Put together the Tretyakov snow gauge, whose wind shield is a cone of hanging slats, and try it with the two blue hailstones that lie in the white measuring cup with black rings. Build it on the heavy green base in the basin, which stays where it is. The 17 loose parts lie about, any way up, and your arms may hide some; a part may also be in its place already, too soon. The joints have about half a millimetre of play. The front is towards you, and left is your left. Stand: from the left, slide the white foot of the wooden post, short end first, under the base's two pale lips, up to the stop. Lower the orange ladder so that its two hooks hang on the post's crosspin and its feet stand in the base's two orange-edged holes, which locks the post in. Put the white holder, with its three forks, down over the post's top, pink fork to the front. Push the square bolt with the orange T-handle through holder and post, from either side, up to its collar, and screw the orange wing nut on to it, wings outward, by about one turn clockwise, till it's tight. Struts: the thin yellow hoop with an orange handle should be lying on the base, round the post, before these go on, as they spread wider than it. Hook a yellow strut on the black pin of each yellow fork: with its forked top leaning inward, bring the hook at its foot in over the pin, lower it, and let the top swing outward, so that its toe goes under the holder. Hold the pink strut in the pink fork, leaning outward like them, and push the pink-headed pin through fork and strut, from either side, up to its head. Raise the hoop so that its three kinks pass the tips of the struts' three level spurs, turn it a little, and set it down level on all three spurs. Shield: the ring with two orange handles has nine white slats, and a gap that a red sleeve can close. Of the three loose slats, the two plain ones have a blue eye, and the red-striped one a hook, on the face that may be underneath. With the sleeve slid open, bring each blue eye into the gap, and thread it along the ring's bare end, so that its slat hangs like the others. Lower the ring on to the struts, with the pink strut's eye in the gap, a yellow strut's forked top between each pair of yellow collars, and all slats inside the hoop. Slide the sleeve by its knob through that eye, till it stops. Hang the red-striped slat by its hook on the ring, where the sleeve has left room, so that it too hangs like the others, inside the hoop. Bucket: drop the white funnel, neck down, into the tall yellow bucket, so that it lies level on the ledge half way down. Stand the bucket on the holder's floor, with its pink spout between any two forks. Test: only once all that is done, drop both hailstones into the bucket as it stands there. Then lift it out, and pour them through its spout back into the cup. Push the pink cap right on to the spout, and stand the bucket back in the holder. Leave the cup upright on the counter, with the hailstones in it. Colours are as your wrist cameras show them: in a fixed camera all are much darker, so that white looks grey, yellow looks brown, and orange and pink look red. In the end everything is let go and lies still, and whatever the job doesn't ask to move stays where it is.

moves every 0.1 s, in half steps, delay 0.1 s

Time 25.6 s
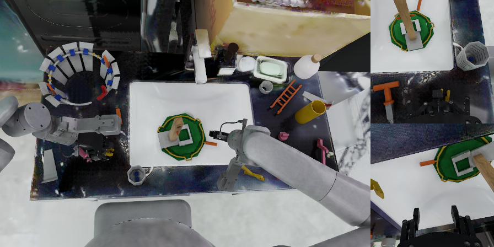C570 R566709312499594533401494515054e629633244 L479705298557582501507496400000e392659237

R619482548488538501500 L594572525512518515500
R617484550488536501500 L596570526514520512500
R612484557488534501500 L591576531516518512500
R608486561488534501500 L589578533516518512500e576516563
R599488568488534503500 L581582536516518512500e577514555
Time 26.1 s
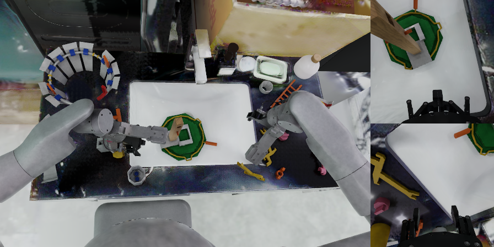C570 R596706324506598520411496546054e630630242 L502725306546589504491509401000e409667254

R593490571488532503500 L572584542520516514500
R577494571490526501500 L559582535513512508500
R561498571492522501500 L546578529507508505500
R500500500500500500500 L500500500500500500500
R500500500500500500500 L500500500500500500500
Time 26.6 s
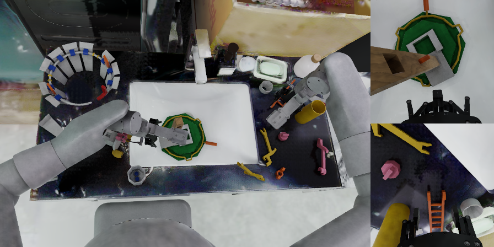C570 R615705338508599509424500565054e624632255 L511733315541590512484520403000e421669262

R513504504 L513520525506500501500
R511504509 L505506511
R496500502
hold
hold
